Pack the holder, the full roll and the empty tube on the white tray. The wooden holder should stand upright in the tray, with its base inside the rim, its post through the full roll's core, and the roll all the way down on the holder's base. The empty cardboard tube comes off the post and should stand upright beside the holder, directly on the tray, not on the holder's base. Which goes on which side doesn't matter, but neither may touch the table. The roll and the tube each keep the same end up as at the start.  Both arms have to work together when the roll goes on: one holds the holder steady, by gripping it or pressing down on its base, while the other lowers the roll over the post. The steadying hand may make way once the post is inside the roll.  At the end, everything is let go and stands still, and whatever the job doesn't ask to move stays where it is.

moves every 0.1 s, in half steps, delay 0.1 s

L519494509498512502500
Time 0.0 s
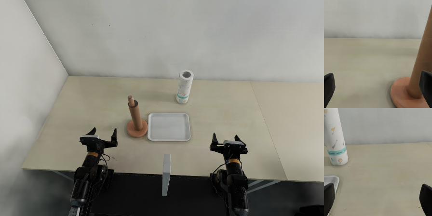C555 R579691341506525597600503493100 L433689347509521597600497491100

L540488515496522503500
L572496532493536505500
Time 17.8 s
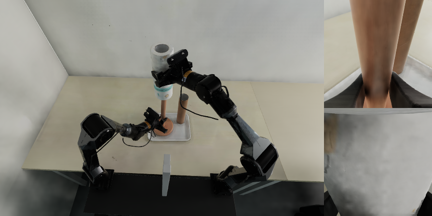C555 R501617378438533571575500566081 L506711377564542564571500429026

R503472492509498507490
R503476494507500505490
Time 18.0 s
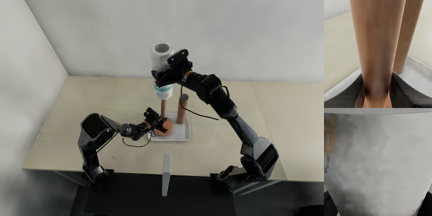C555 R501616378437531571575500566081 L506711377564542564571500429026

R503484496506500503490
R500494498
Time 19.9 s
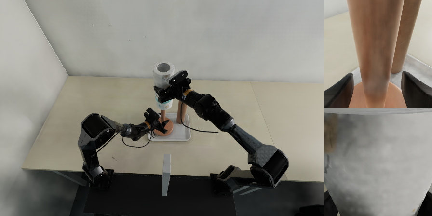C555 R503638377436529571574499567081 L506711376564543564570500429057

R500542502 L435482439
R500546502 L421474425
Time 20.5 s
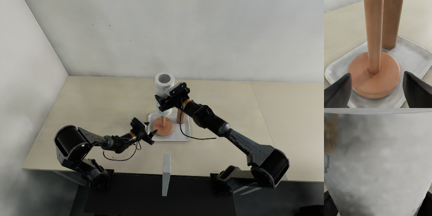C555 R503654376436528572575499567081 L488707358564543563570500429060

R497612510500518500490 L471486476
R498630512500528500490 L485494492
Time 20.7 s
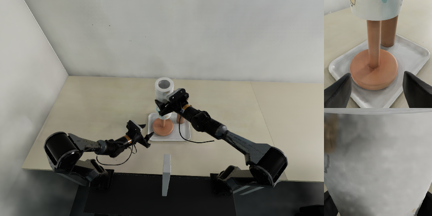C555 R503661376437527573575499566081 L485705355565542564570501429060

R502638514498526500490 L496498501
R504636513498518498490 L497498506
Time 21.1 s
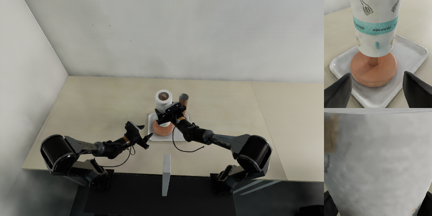C555 R503683377447528580583498556081 L484705354565542564570501429060

R496572503 L497498504
R496554501 L499498504
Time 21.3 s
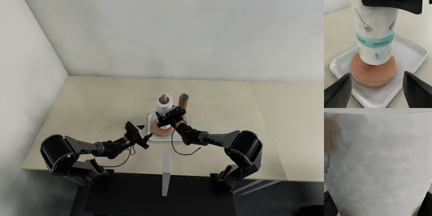C555 R504690378448528581584498554081 L484705354565542564570501429060

R496534499 L499498504
R498520500
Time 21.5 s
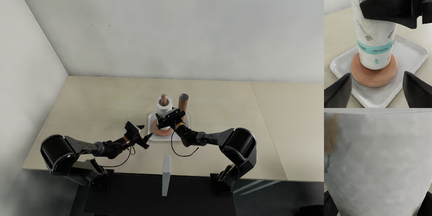C555 R504694378448527581584498554081 L484705354565542564570501429060

R498512500
R500512500
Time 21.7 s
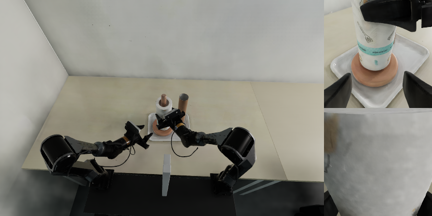C555 R504694378448526581584498554081 L484705354564542564570501429060

R500514500
R500514500
R500512500
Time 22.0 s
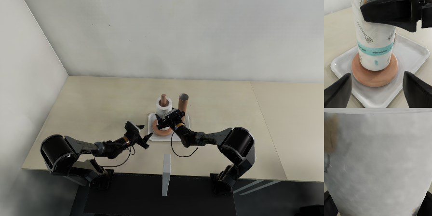C555 R503694378448526581584499554081 L483705354564542564570501429060

R500508500
hold
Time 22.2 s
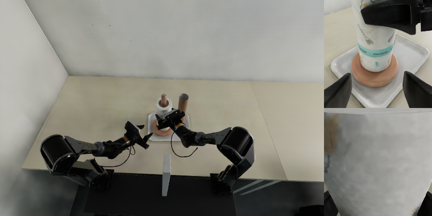C555 R503696378448527581584499554081 L483705354564542564570501429060

hold
hold
R500502500498498500520
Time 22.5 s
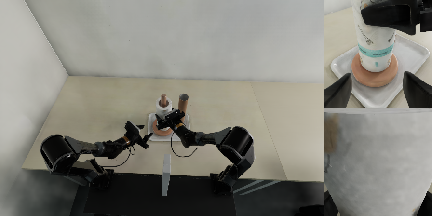C555 R503696378448527581584499554081 L484705354564542564570501429060

R500502500498498500520
R500502500498500500512
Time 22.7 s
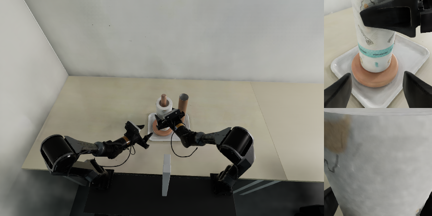C555 R503695378447527581584499555092 L484705354564542564570501429060

hold
hold
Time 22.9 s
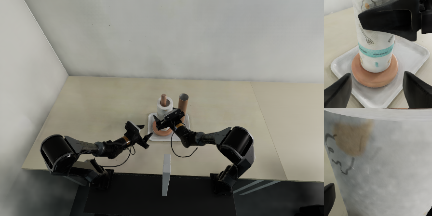C555 R503695377447527580583499555099 L484705354564542564570501429060

hold
R515496480
R528490457498498500500
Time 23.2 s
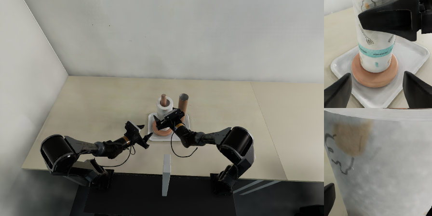C555 R503695377447527580583499555099 L484705354564542564570501429060

R545482431
R556478415500496498500
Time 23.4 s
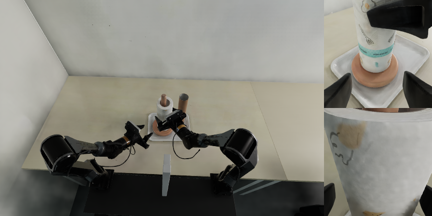C555 R506694374447527580583500555099 L484705354564542564570501429060

R551480420500494498500
R545486431
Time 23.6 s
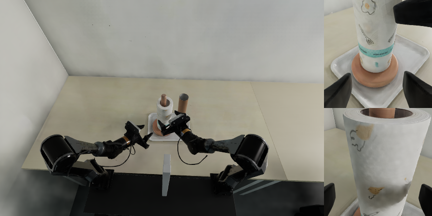C555 R510692367446526580583499556099 L484705354564542564570501429060

R526494459
R513498479
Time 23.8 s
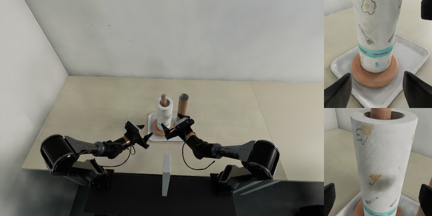C555 R513690362445526579582500557099 L484705354564542564570501429060

R505502493
R501502494
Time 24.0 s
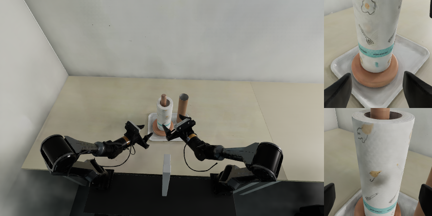C555 R514690361445526579582500557099 L484705354564542564570501429060

R501504494
R503504494
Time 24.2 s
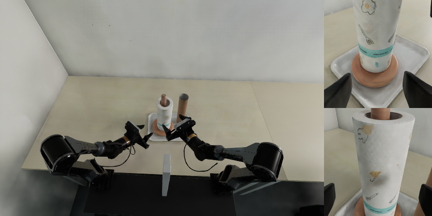C555 R514690360445526579582499557099 L484705354564542564570501429060

R503502496
hold
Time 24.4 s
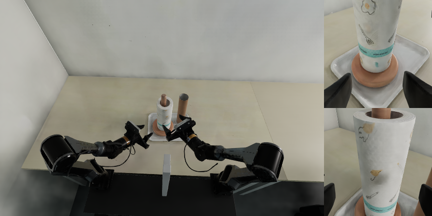C555 R514690360445527579582499557099 L484705354564542564570501429060

hold
hold
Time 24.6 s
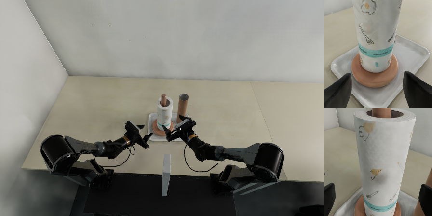C555 R515690360445527579582499558099 L484705354564542564570501429060

hold
hold
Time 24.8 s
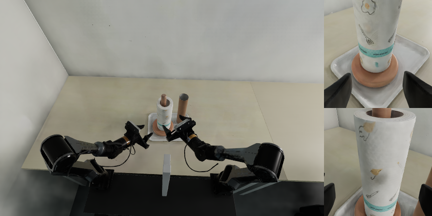C555 R515690360445527579582499558099 L484705354564542564570501429060

hold
hold
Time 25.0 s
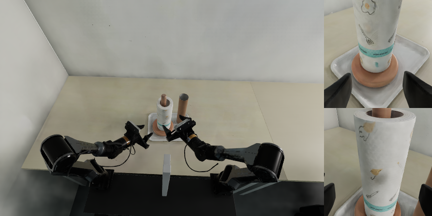C555 R515690360445527579582499558099 L484705354564542564570501429060

hold
hold
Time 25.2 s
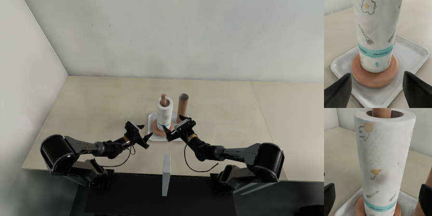C555 R515690360445527579582499558099 L484705354564542564570501429060

hold
hold
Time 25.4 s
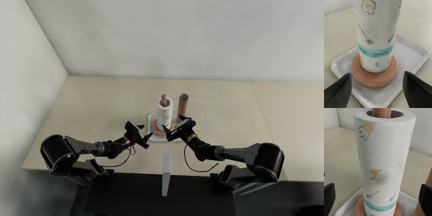C555 R515690360445527579582499558099 L484705354564542564570501429060

hold
hold
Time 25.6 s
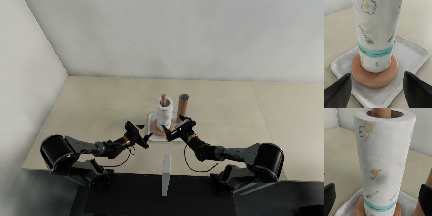C555 R515690360445527579582499558099 L484705354564542564570501429060

hold
hold
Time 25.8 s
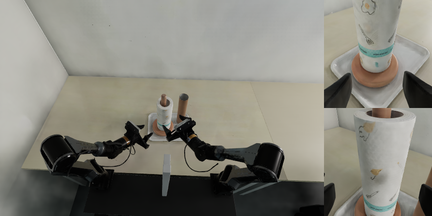C555 R515690360445527579582499558099 L484705354564542564570501429060

done
